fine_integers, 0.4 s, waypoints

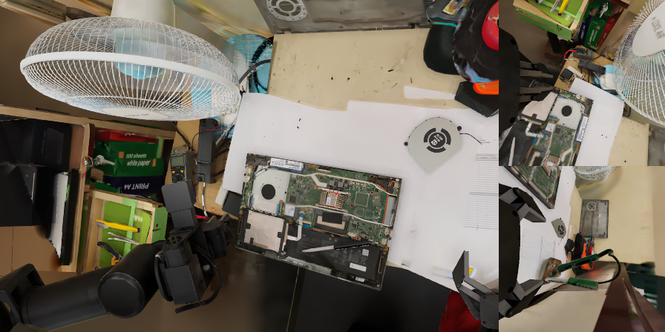R 247 -223 104, 94 17 -29, 19 -98 2, 107. L 162 269 100, 21 27 -94, 38 -91 -18, 20. Camera 325 -144 855, -5 44 -90, 18 -88 -44
24692,-22259,10415,-24360,-2525,-18120,10660,16187,26917,9950,-28355,-5237,-3784,2000

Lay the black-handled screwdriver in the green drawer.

24692,-22259,10415,-24360,-2525,-18120,10660,17167,19423,9565,-29689,1337,-3348,2049
